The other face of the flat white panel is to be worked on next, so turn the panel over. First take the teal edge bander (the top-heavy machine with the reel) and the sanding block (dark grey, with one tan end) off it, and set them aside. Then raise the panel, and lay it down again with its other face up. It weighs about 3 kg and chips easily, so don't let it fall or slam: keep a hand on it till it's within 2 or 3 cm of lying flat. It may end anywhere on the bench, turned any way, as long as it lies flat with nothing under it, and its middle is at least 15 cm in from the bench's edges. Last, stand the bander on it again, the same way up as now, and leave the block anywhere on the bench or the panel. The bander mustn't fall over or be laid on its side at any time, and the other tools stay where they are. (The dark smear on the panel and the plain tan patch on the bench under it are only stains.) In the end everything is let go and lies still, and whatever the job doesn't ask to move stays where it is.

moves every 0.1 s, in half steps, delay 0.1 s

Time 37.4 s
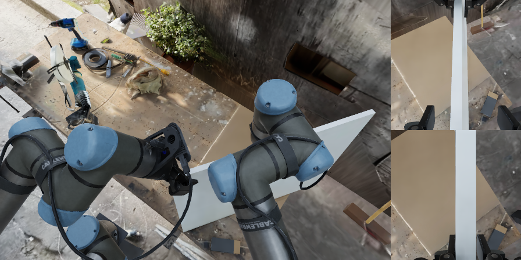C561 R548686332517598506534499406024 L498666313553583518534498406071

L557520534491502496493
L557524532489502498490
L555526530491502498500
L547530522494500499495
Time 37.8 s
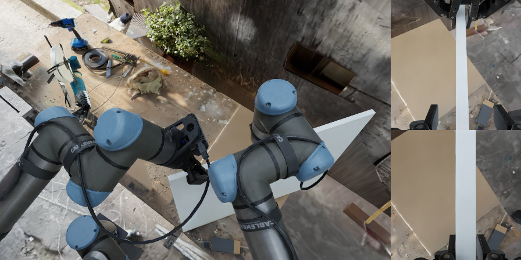C561 R548686332517598506534500406024 L508670318555583512533492406062

L540536517
L532542508
L530542507
L525538505
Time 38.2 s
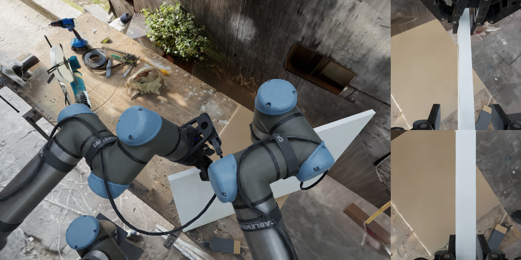C561 R548686332517598506534500406024 L515677321555583510533490406059

L523534504
R500500500500500500511 L513520504500500498460
R500500500500500500511 L506510501500500498460
R500500500500500500511 L500500500500500500460
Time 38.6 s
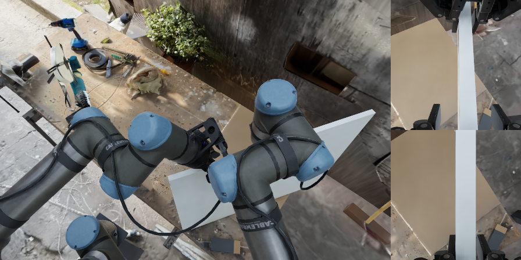C561 R548686332517598506534500406030 L518681322555583510533489406050

L500500500500500500460
L500500500500500500475
L500500500500500500482
L500500500500500500483
